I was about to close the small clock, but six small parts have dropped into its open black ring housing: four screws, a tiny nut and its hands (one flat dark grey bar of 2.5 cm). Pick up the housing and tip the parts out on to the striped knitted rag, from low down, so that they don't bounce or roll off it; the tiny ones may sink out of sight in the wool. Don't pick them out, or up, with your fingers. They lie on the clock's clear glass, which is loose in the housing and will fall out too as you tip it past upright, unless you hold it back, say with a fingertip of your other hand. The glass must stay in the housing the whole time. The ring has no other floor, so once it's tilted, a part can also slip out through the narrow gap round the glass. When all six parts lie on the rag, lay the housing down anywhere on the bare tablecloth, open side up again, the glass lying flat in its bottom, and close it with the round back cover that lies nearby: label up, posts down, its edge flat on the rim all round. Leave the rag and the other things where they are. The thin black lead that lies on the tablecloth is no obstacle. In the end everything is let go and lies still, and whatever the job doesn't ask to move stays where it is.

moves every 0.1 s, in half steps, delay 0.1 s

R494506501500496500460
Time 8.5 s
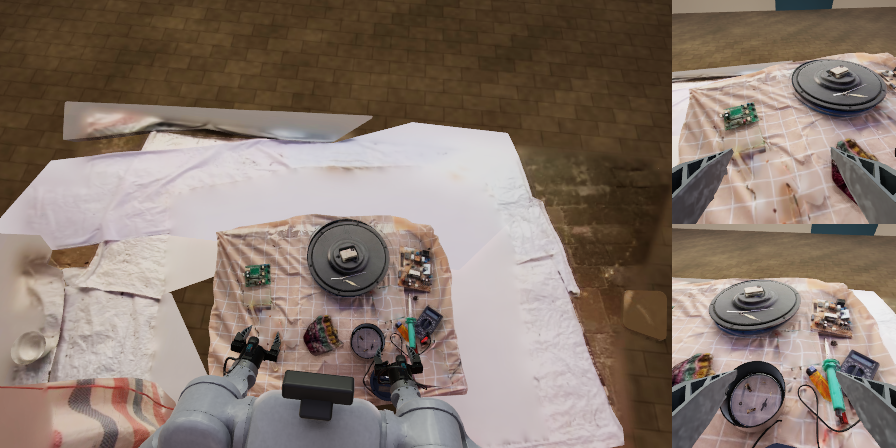C565 R555841302497559581600500504082e599748212 L455839315518558579597500478083e404751217

R488514501500490500460
R474532505502478500464
R463546510504470500483
R447566513504458500494
R435578517504448500500
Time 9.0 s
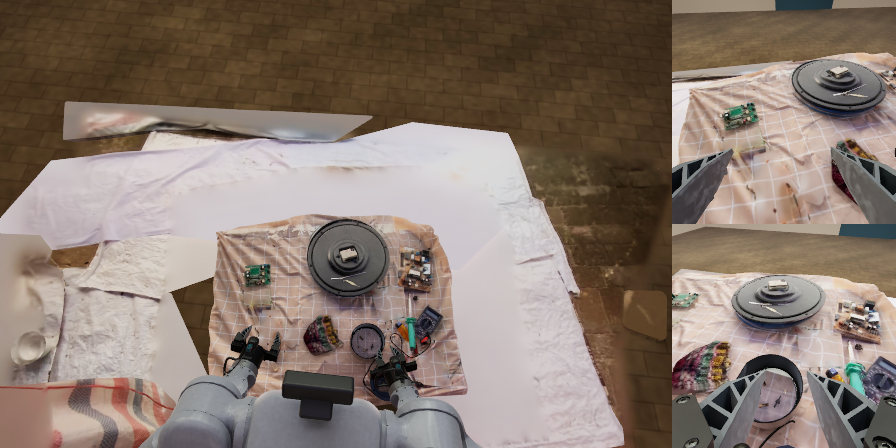C565 R547848302480558579597500524033e596752215 L455839315518558579597500478083e404751217

R434582519506446497500
R432582523508446499500
R442570522506456499500
R456556523504466498500
R468534517502476500500
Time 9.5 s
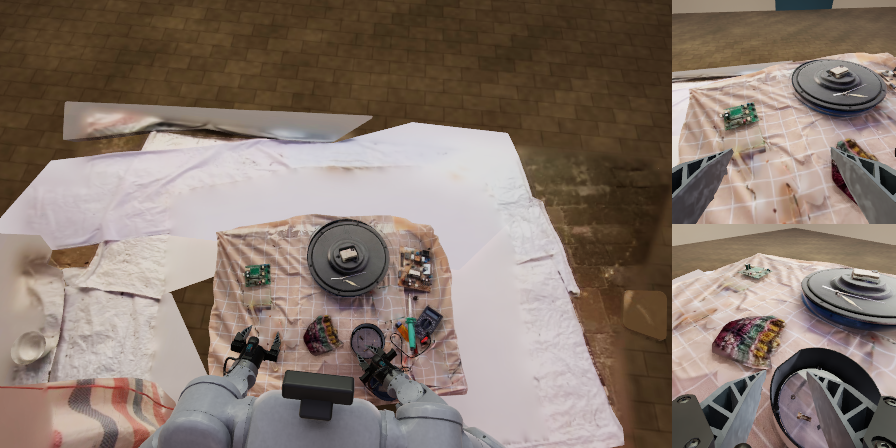C565 R531868304447555564576498565033e587765229 L455839315518558579597500478083e404751217

R481520514502486500500
R491510509502494500500
R496504504
hold
hold
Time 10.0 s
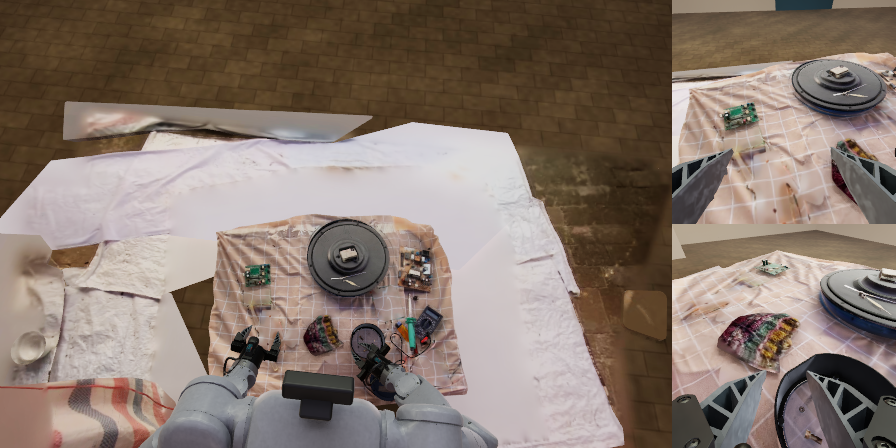C565 R527872306441555559570497572033e582769235 L455839315518558579597500478083e404751217

hold
R498510500
R494520503
R490536503
R486546505
R486540505
R487528507
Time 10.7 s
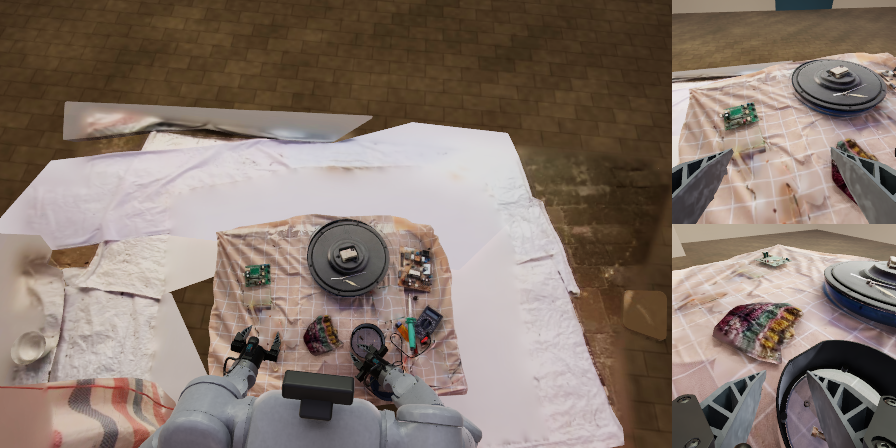C565 R526878306441554559569497572033e575772239 L455839315518558579597500478083e404751217

R492514505
R496506502
hold
hold
hold
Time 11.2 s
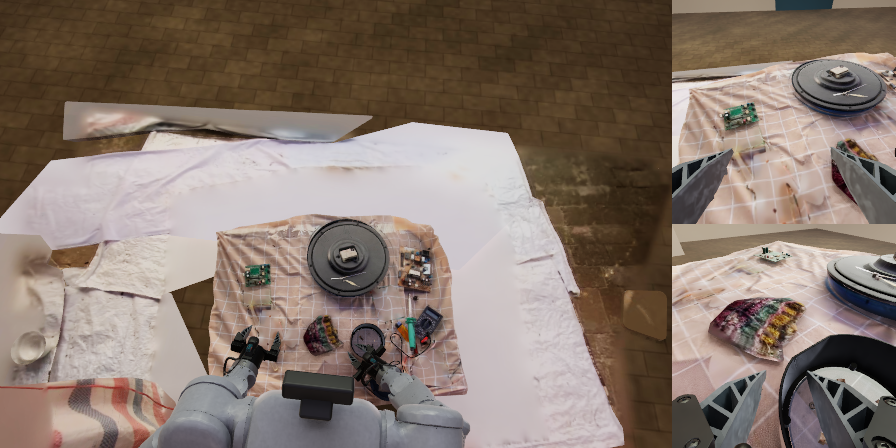C565 R525882307441554559570497572033e570774242 L455839315518558579597500478083e404751217

hold
R500500500500500500467
R500500500500500500467
R500500500500500500482
R500500500500500500495
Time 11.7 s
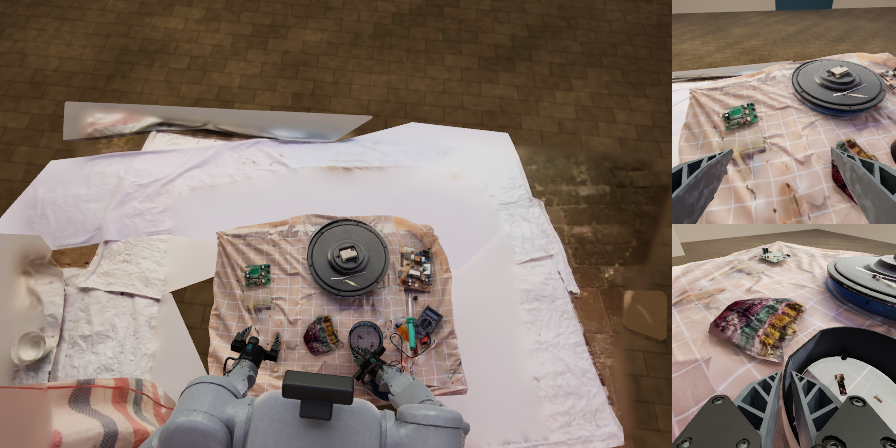C565 R525882307441554559570497572007e570774242 L455839315518558579597500478083e404751217

R500500500500500500495
R500500500500500500495
R500486500
R500472500
R496454496500498500495
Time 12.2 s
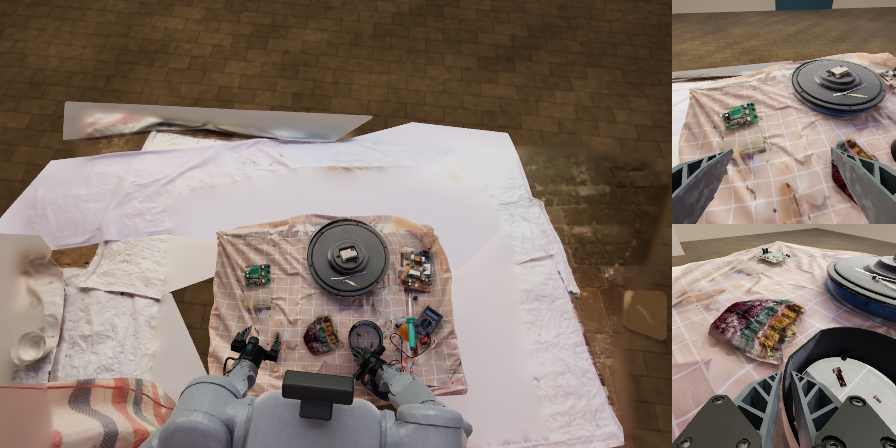C565 R524881307441555559570497572006e571774242 L455839315518558579597500478083e404751217

R493444495500496498495
R473454495497492490495
R455472495494486484495
R421480494492478481495
R403486498489474475495
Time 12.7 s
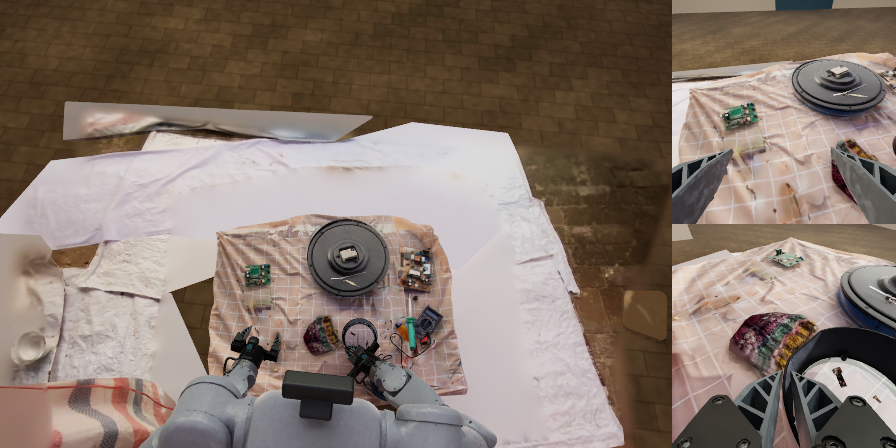C565 R519872306442561554565495576006e582768236 L455839315518558579597500478083e404751217

R408482505494472477495
R418482508494472479495
R455488509496466476495
R475484513498460478495
R502490516499458474495
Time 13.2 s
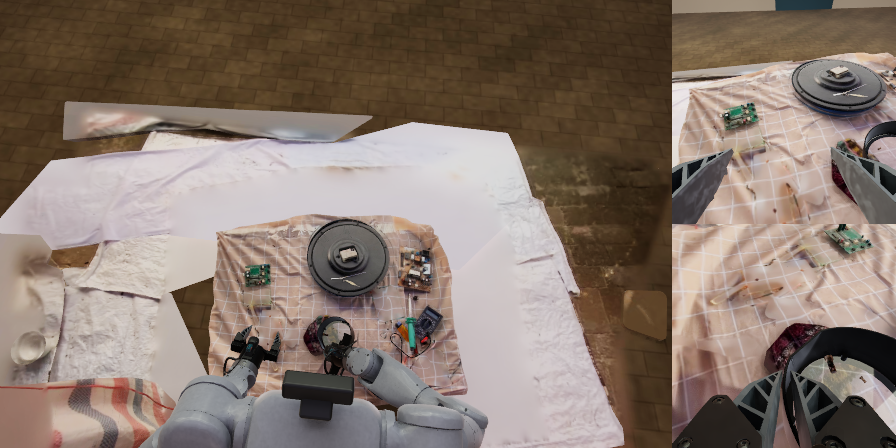C565 R501871304447579532540490591006e580770244 L455839315518558579597500478083e404751217

R508490519503456474495
R510490521505454473495 L504504502502504502500
R508492519505452471495 L510506501504506504500
R506494519509452473495 L522516504511514507500
R506496517512452477495 L533524505515520511500
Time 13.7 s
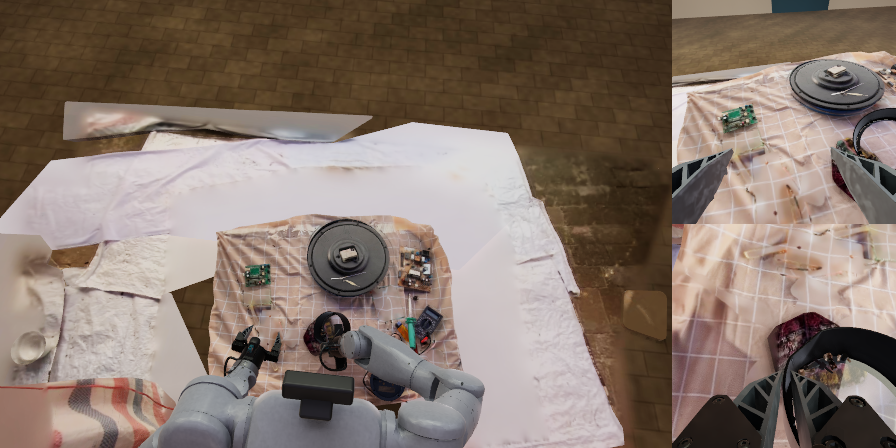C565 R504871306462592512491484598006e580766261 L457840315520556580596503474083e405752218

R510498515512454477495 L543536506520528514500
R508498517514454476495 L555540508526534517500
R506500517518452478495 L561548510528540521500
R506502516518450480495 L566552511530542521500
R505504514518452482495 L562550512530540521500
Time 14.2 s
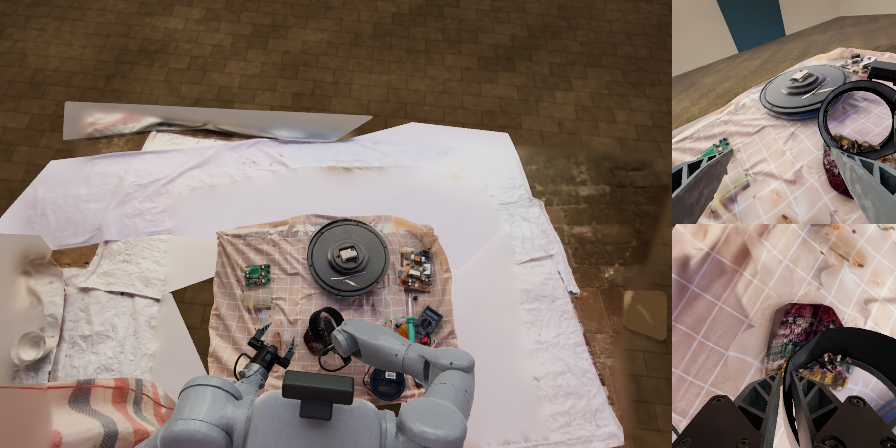C565 R507871308477597510451479585006e576763272 L468848316535543583585523452083e410760225

R506502516522454482495 L558548512526536519500
R505504514522458484495 L547538511522528516500
R503502512521460488495 L537530510517524512500
R501500508515470492495 L527522505511516509500
R498500504508482495495 L515512507509508505500
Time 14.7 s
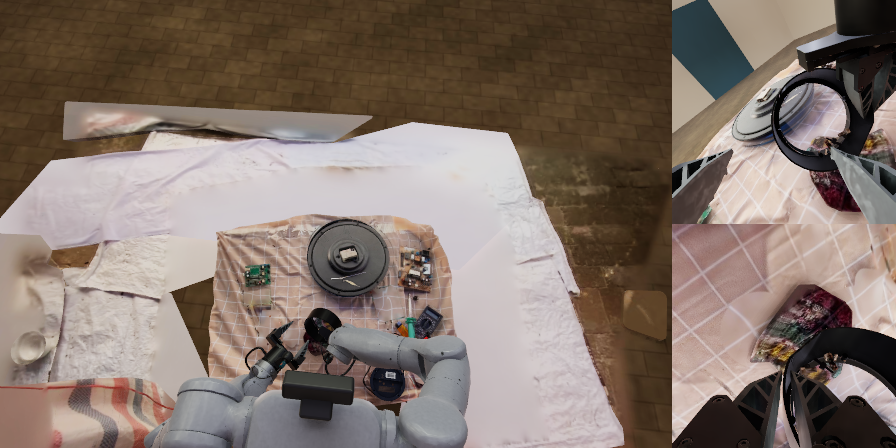C565 R509873312487597522419477554006e573760278 L482858318555532577561548437083e420770237

R494498503504492498495 L510504503
R496498502 L504502502
hold
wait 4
L506510516502508502500
L511518533506514503500
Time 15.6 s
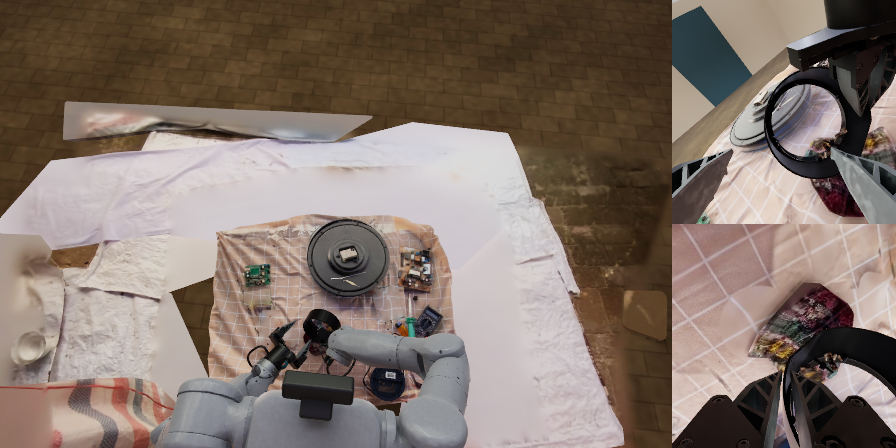C565 R509873313487596524414477546006e573759279 L484860319558530576557552436083e423771240

R498500500504496502495 L519520550504506502500
R500502502506492501495 L530520553
R506504503514486499495 L530512539502496498500
R509506507522478500495 L523508530
R507508505526472499495 L512506515502494498500
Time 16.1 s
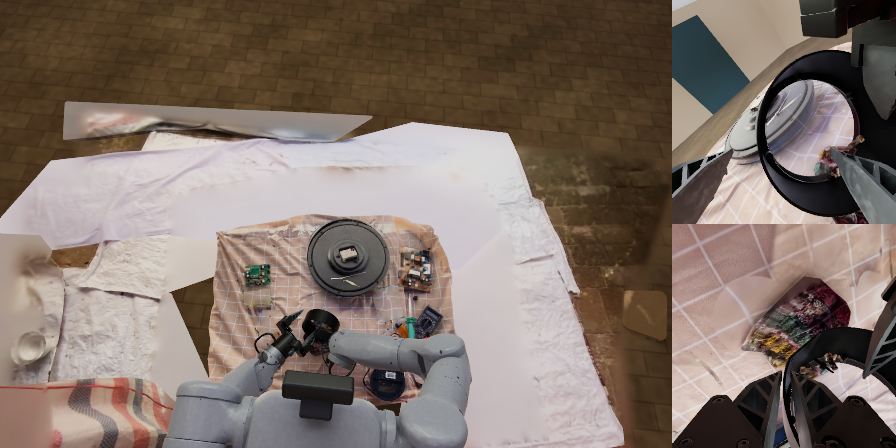C565 R509873314484593532411473536006e574759279 L489864329560528575555554436083e432775250

R511510507528470499495 L503500510504492498500
R509512509528474499495 L498502502502492498500
R513514513526480499495 L496502502502494498500
R507514513524482500495 L495500507502494498500
R506512516524484500495 L493498511502494500500
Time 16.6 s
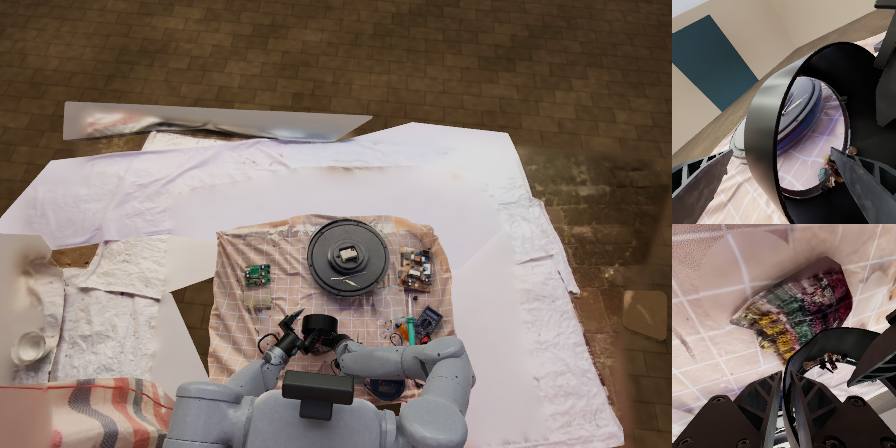C565 R510874319474582550406466506006e574760277 L490864331556525579560554441083e436776252

R502506518522486500495 L494494517502494500500
R502504520518488500495 L492494519502494500500
R502502516516492500495 L493492515502494498500
R503504510516496500495 L495494507502494498500
R500504502516496500495 L494494503502494498500
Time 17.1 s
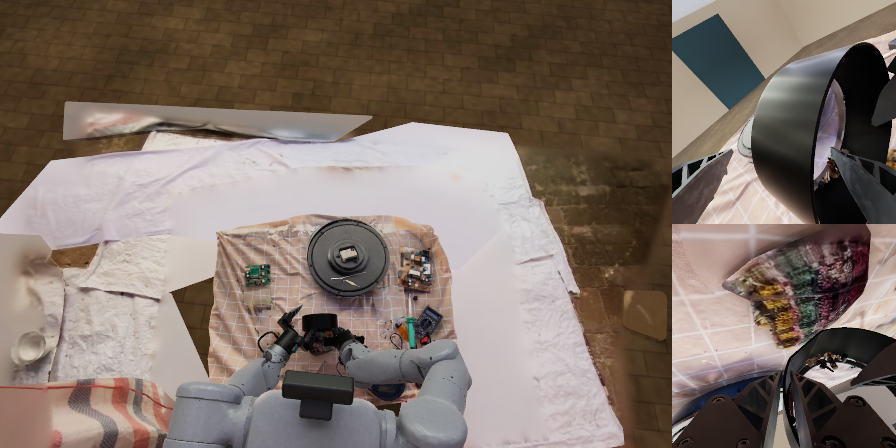C565 R510874324467571562407466490006e572762276 L489863334553523582563554444083e437776252

R500504500516496500495 L496496500
R500504496514496501495 L496496498502496500500
R501506494514498501495 L496496496502494500500
R501506492516498500495 L497498490
R501506488516500500495 L499498488502496498500
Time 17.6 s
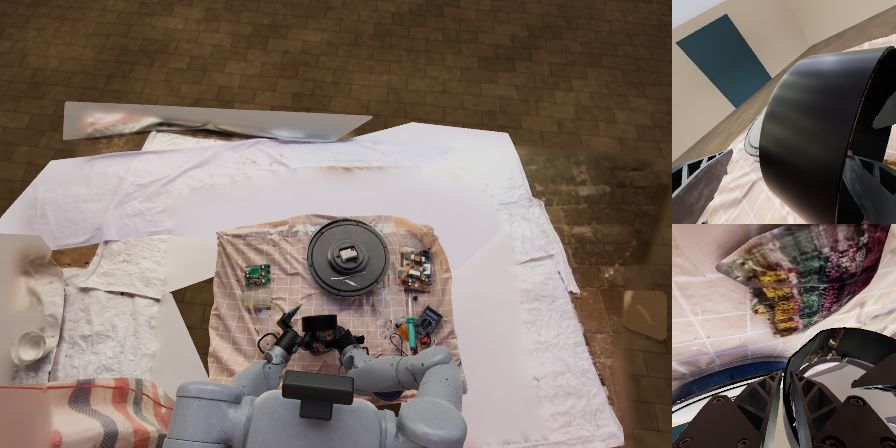C565 R510873326464560572407467482006e569766272 L488862334550521584565555447083e437776251

R500506484514500501495 L495498488502494500500
R500506484514500501495 L498500484500494500500
R503506488512500501495 L501498486
R501506488510500499495 L499500490
R501504492e493512475 L500498496
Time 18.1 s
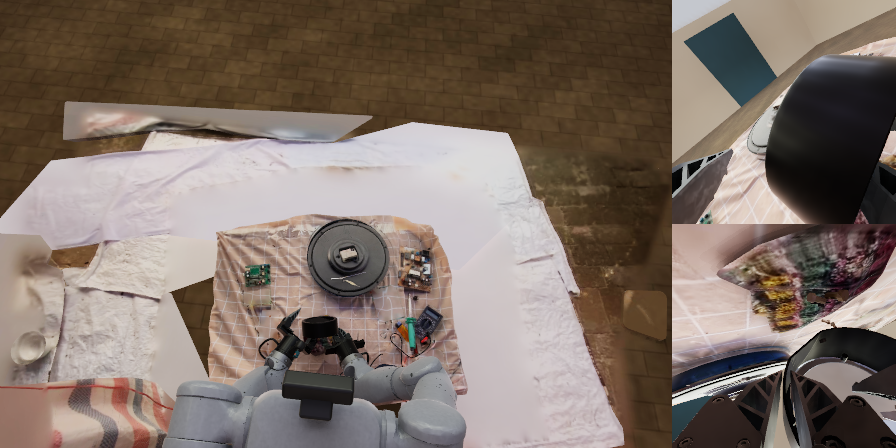C565 R510873324464549579408469477006e564770267 L488861331547520586567555450083e437776248

R499504494e502508482
R510506495 L496502498
R508506497 L494502499
R506504497 L496502500
hold
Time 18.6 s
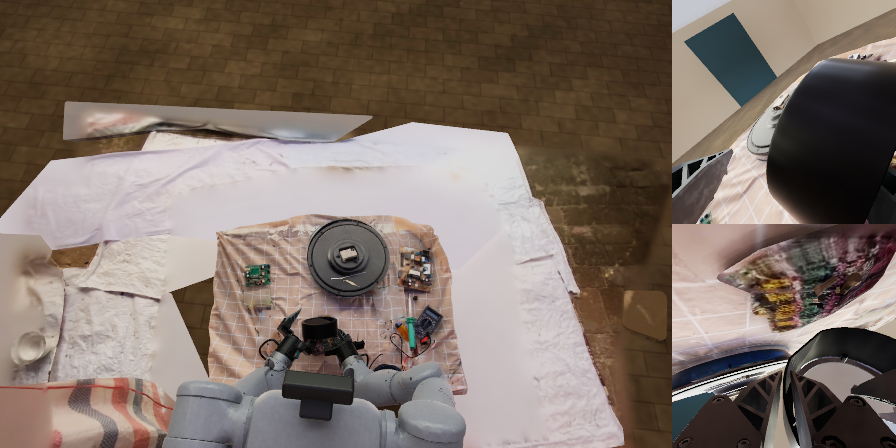C565 R510873323464548580408470477006e564771264 L488861331547520586567555450083e437776248

hold
hold
hold
hold
R498498502494500501495 L498498504
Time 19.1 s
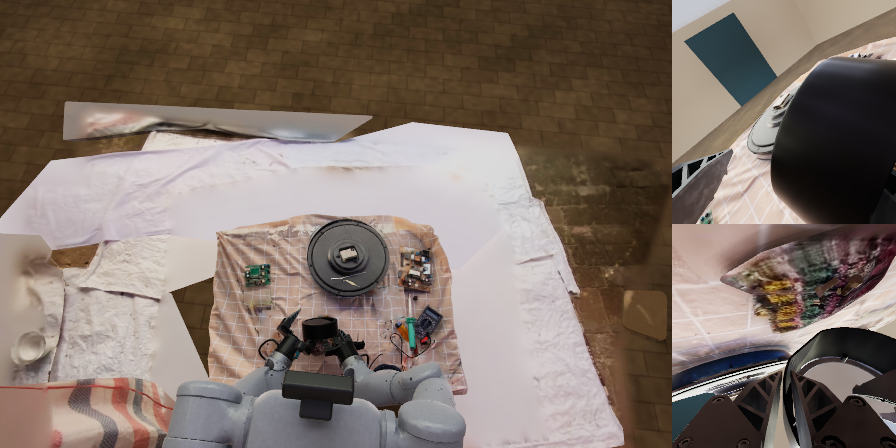C565 R510874323464548580407470477006e564770265 L488861331547520586567555451083e437776248

R498494504488500499495 L499494508
R501482514478500498495 L500488516498504500500
R502476518470500499495 L500486522498508502500
R504480516470504499495 L500494516498508502500
R507488507470508499495 L503502508496508502500
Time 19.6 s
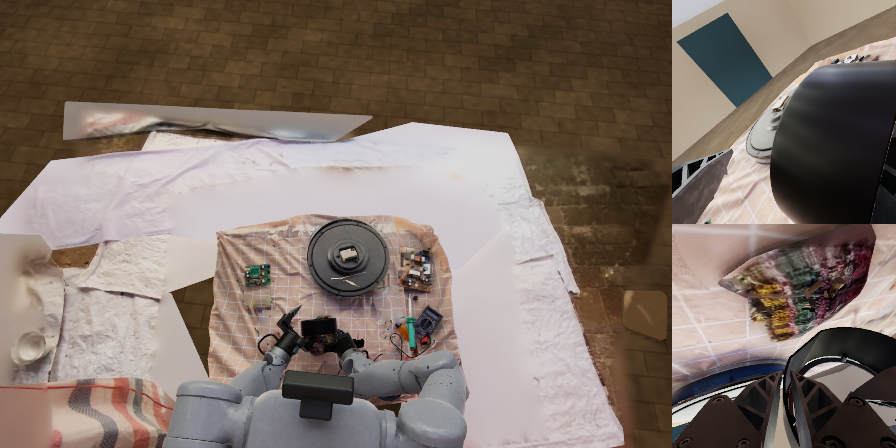C565 R509873323465564569407467484006e572765271 L488860334550522584565555447083e434776248

R503494490470510499495 L506506495496508502500
R504494479472514501495 L507508487498508500500
R501492474470518501495e520492496 L508506481498508500500
R499490472468522501495 L510502483496508502500
R498488476470528505495 L511498489496510502500
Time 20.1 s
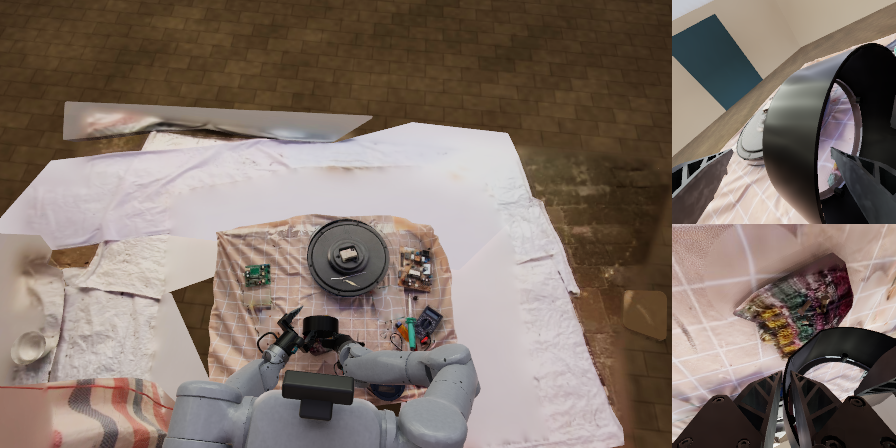C565 R511872318473581553406466502006e577761274 L489861332554525580561554442083e433775249

R496488478471530507495 L512498495498508502500
R494486483467536509495 L512498499498508502500
R490486483465540512495 L516498500496510502500
R490488485469540513495 L501494494498506502500
R490492485473538513495 L488490483
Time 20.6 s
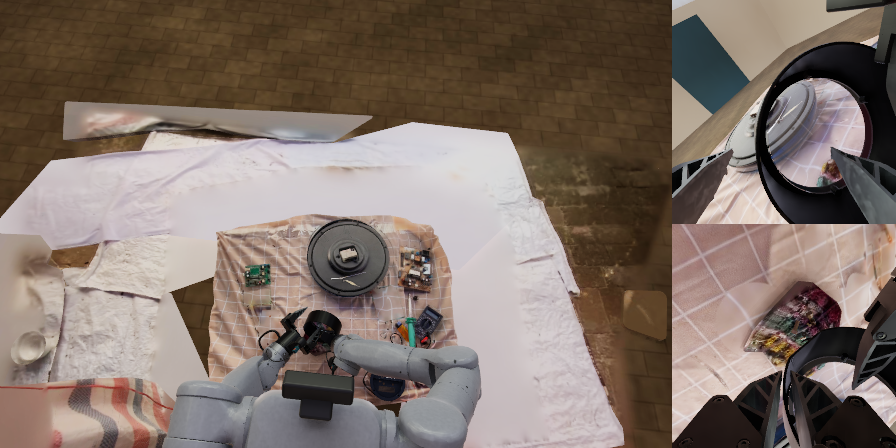C565 R510869311480593531417467545006e580761272 L492861331560529575555554436083e429774248

R492496485478542516495 L467486455
R493496487480548520495 L451480439
R502504484487550526495 L441476438494494499500
R508508483495552529495 L440472446491490495500
R520514478499560534495 L435460452485480489500
